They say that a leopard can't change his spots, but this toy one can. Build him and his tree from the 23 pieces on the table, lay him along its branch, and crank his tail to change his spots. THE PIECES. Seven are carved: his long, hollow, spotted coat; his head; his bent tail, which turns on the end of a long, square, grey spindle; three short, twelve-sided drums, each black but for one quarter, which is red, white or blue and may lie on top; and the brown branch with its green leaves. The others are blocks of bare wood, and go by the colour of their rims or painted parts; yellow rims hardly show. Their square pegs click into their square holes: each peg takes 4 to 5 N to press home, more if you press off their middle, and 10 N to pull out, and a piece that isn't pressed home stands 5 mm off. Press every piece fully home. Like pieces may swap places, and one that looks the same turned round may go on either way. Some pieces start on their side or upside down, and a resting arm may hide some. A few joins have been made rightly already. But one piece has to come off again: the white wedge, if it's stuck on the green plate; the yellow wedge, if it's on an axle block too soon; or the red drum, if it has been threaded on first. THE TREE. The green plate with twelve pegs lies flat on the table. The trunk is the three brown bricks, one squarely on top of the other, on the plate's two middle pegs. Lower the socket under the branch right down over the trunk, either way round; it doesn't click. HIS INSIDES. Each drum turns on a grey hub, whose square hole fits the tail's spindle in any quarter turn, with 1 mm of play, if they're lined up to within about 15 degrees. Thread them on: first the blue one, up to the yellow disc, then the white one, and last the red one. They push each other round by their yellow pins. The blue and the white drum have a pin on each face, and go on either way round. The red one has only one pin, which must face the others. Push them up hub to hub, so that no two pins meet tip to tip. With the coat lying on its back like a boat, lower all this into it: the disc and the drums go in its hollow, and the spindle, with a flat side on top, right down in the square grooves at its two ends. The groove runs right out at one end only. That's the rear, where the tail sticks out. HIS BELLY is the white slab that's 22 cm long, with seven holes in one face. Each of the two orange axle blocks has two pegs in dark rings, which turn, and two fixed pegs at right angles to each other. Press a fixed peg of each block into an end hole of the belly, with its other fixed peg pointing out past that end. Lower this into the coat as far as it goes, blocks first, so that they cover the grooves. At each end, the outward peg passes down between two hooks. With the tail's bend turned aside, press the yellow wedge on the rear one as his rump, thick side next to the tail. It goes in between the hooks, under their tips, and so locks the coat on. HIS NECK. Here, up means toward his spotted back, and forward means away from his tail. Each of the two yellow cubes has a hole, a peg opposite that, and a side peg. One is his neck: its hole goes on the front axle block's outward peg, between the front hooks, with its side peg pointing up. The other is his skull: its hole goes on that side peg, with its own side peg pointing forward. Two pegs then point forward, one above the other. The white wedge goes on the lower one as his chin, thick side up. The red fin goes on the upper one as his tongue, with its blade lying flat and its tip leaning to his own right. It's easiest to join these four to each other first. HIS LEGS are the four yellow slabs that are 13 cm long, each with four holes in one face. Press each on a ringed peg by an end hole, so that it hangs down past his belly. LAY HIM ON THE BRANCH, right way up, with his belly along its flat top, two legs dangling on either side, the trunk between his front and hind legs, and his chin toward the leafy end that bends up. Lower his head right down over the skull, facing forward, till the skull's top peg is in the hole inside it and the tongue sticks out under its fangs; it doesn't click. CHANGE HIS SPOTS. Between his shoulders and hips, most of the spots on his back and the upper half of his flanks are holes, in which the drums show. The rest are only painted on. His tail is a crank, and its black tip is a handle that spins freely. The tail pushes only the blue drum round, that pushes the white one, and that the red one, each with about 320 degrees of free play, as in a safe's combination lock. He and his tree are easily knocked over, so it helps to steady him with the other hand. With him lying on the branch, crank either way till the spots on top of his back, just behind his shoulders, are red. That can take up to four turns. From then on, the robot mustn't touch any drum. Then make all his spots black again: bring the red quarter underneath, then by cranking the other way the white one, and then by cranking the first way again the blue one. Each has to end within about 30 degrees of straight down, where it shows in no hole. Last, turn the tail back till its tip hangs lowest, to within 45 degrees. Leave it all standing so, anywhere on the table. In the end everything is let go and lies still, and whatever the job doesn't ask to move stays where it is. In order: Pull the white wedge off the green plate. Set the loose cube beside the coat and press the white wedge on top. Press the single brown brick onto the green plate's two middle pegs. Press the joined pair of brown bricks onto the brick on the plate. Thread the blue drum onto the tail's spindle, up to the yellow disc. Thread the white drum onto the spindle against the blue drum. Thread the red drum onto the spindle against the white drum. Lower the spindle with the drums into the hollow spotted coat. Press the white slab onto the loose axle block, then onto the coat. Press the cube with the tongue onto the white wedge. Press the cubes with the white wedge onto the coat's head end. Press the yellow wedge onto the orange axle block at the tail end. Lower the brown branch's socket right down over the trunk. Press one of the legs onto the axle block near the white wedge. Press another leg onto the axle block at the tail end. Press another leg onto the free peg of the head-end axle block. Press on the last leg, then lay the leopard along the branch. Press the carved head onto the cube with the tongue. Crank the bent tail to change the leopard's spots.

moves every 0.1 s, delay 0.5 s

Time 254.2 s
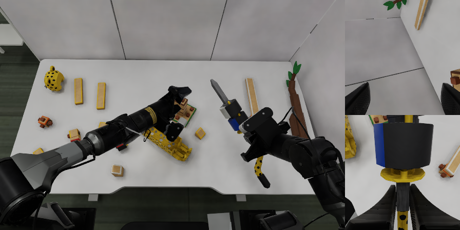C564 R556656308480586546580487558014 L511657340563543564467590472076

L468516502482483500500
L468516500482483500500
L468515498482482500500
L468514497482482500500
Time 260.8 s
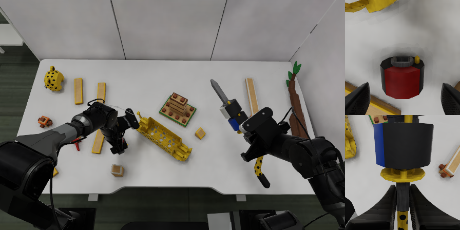C564 R556656308480586546580487558014 L452705320495600493547496412076

L501510503
L500510503
L500508503502500500500
L500505503
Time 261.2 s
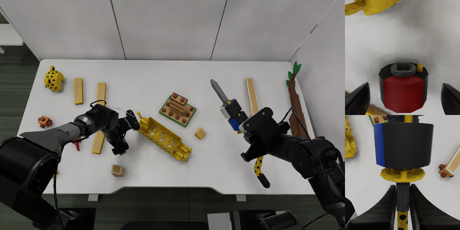C564 R556656308480586546580487558014 L452709320496600494547496412076

L501503503
L500502503
L500502503
L500502503
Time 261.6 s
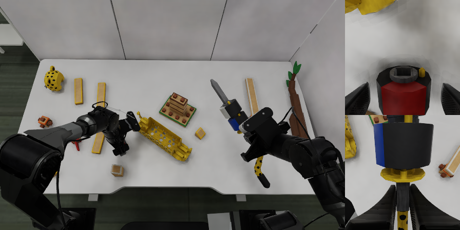C564 R556656308480586546580487558014 L452712320497600494547496412076

L500501503
L500501503
L500501503
L500501503
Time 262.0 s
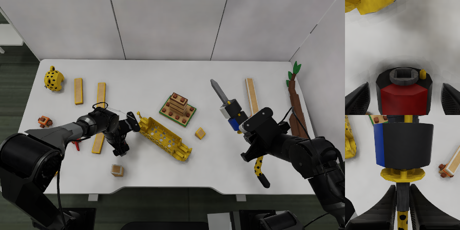C564 R556656308480586546580487558014 L452713320497600494547496412076

L500501503
L500501502
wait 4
L500500500500500500460
L500500500500500500460
L500500500500500500460
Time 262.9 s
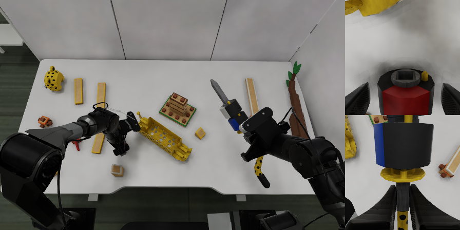C564 R556656308480586546580487558014 L453713321497600495547497412076

L500500500500500500460
L500500500500500500460
L500500500500500500460
hold
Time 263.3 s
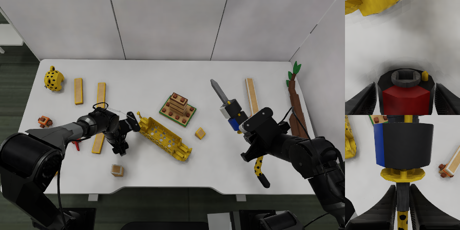C564 R556656308480586546580487558014 L452713321497600495547497412057

hold
hold
hold
R487502505499498501490 L498487498499500501490
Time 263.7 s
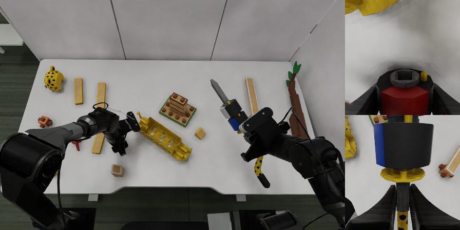C564 R556656308480586546580487558014 L452713321497600495547497412052

R473504510498496501490 L497474496498500502490
R462504515497495501490 L496471505502502502490
R459505518497495501490 L497472516507504501490
R459505518498495501490 L497477523511506500490
R472502513499497500490 L498484518509505499490
R471503512499497500490 L499485522510506499490
R467504512498496500490 L500486526512507499490
R461505514498495500490 L500484531515508499490
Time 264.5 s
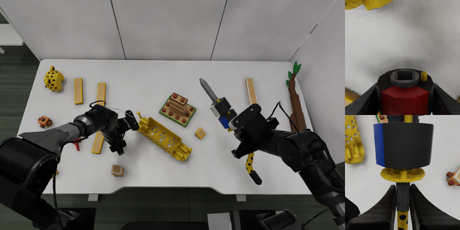C564 R549656310477587544578489562014 L451709320495600494547497412052

R470504511499496500490 L501486526513507499490
R469505511499496501490 L502484526513507499490
R465506511499495501490 L502483528514508499490
R461507513498495501490 L501481531515509499490
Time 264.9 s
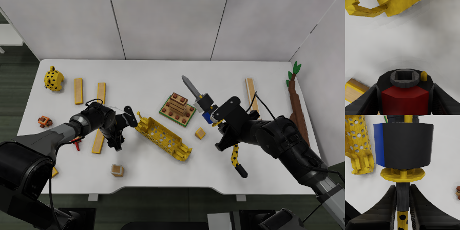C564 R537658315475588539575492566014 L450704325495600503542505410052

R460506512498495501490 L501477536519511500490
R462506511498495501490 L502473540521512500490
R474504507498497501490 L503470542523513500490
R486502503 L504468542523514501490
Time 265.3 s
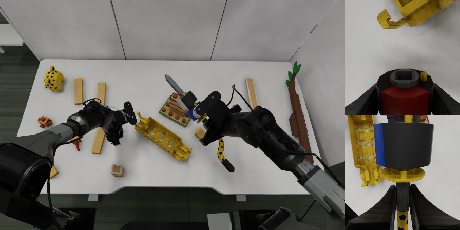C564 R528660319473589536571494570014 L450703331496599513537514408052

R494500500 L505465540523514501490
R497500499 L506463538523515501490
R497500498 L507460535524515501490
R497500498 L508459534524515502490
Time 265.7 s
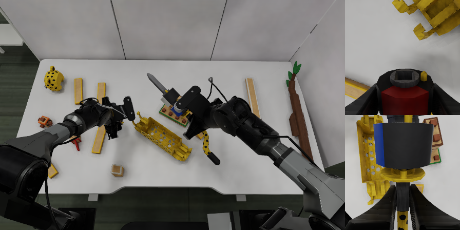C564 R515663324471590532567495574014 L450698342499595532526531408052

R497501498 L509458531524514502490
R498501498 L509458528523514503490
R498501498 L511456524523514503490
R498501498 L511455522523514502490
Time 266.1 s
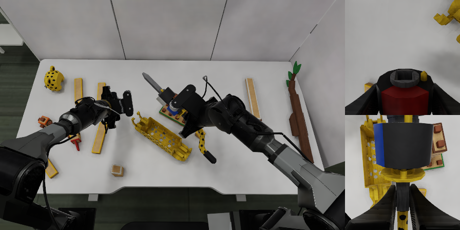C564 R513663324470590532566495575014 L451691353505586551512550414052

R498501498 L513454519523515502490
R498501498 L513454517523515503490
R498501499 L514454513523515503490
L514454511522515503490
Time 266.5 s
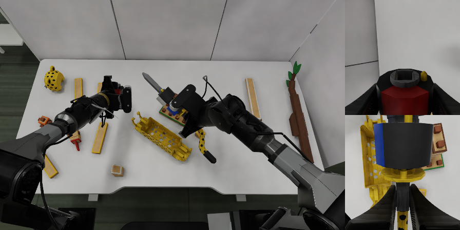C564 R513663325470590532566495575014 L453683362511574566499566425052

L515453507522515504490
L515453505522515504490
L516453502523515504490
L516453499523515503490
